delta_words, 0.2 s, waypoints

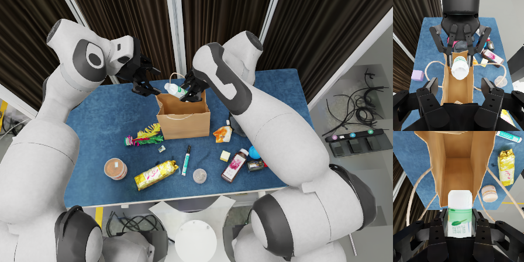R -55 823 467, -63 77 -5, 8 0 -100, 36. L -140 742 462, 63 77 5, 8 -1 -100, 66. Camera 1165, -1 93 36, 100 1 0

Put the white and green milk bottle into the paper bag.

R tipaway 0 close 36 L right 23 down 23 near 1 tipaway 0
